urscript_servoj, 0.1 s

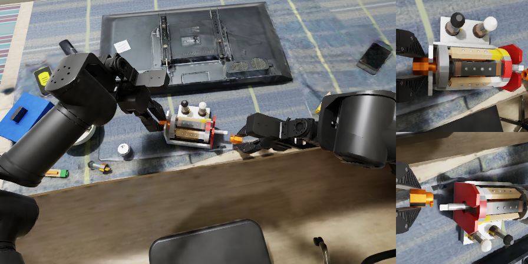R joints -68 -71 72 -137 -63 61 11, 398 -150 48, 29 38 -88, 93 -32 17, 29. L joints -76 36 -74 -85 4 31 -87, 494 98 65, -12 -29 -95, -95 30 3, 29. Camera 184 30 691, 38 -7 -92, -17 -98 0
servoj([-1.1943, -1.2428, 1.2510, -2.3907, -1.0977, 1.0705, 0.2005]) # right
rq_move(187) # right
servoj([-1.3313, 0.6272, -1.2846, -1.4887, 0.0730, 0.5440, -1.5222]) # left
rq_move(187) # left

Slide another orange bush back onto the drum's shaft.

servoj([-1.1472, -1.2664, 1.2753, -2.5396, -1.0262, 1.0905, -0.0338]) # right
rq_move(255) # right
servoj([-1.3278, 0.6279, -1.2873, -1.4880, 0.0722, 0.5456, -1.5212]) # left
rq_move(255) # left
